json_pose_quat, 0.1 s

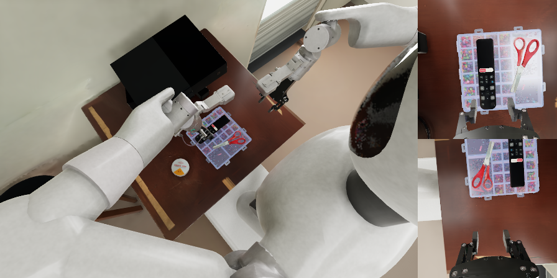R 270 -184 163, 0 39 -92, 100 -1 0, 41. L 344 36 116, 0 -31 -95, -100 -2 1, 50. Camera 142 185 800, 23 -19 -95, -63 -78 0
{"right": {"position": [0.270, -0.184, 0.163], "rotation": [0.140, -0.697, -0.689, -0.141], "gripper": 0.041}, "left": {"position": [0.344, 0.036, 0.116], "rotation": [0.111, 0.706, -0.691, 0.109], "gripper": 0.050}}

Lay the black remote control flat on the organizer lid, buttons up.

{"right": {"position": [0.270, -0.184, 0.162], "rotation": [0.139, -0.697, -0.689, -0.141], "gripper": 0.042}, "left": {"position": [0.340, 0.065, 0.152], "rotation": [0.141, 0.705, -0.680, 0.146], "gripper": 0.051}}
